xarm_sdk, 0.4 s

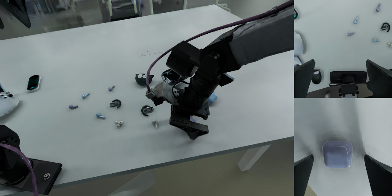R 216 -43 17, -3 32 -95, 100 5 -2, 87. L 276 439 313, 44 -1 -90, 0 -100 1, 87. Camera -85 -7 427, 68 21 -70, 19 -98 -10
right.set_servo_cartesian([216.1, -42.7, 16.9, -179.0, -18.7, 92.5])
right.set_gripper_position(850)
left.set_servo_cartesian([276.2, 439.2, 312.5, 179.3, -26.2, 0.2])
left.set_gripper_position(850)

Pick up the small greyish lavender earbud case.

right.set_servo_cartesian([216.2, -41.8, 16.9, -179.0, -18.7, 92.3])
right.set_gripper_position(812)
